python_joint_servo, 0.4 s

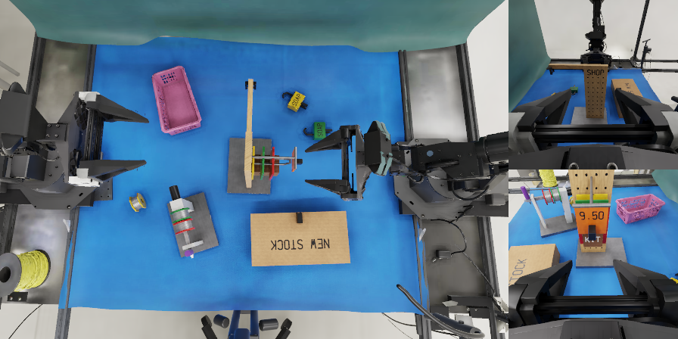R joints 1 -21 73 0 -33 2, 0 -140 144, 1 93 -36, 100 -1 0, 60. L joints 1 -55 69 -1 -15 0, 4 179 291, 2 -100 -6, -100 -2 1, 65. Camera -132 -15 771, 19 0 -98, 2 -100 1
right.servo_j([0.022, -0.372, 1.275, -0.004, -0.577, 0.034])
right.gripper.move(0.060)
left.servo_j([0.021, -0.967, 1.197, -0.024, -0.253, 0.007])
left.gripper.move(0.065)

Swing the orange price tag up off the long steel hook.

right.servo_j([0.017, -0.362, 1.293, -0.042, -0.792, 0.049])
